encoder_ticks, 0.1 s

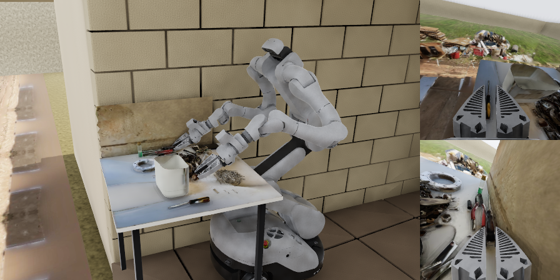R joints -81 -6 -4 -140 -12 -61 -10, 457 -342 25, 75 -32 -58, -10 -92 38, 25. L joints 76 45 -23 -136 -82 50 34, 528 317 149, 81 -8 -58, 0 -99 14, 30. Camera 987 1681 827, -33 -88 -34, -94 35 0
1131,1974,2008,459,1907,1356,1930,25,2915,2563,1781,500,1110,2614,2440,30

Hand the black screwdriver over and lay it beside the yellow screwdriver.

1131,1975,2008,459,1907,1356,1930,0,2915,2563,1781,500,1110,2614,2440,31
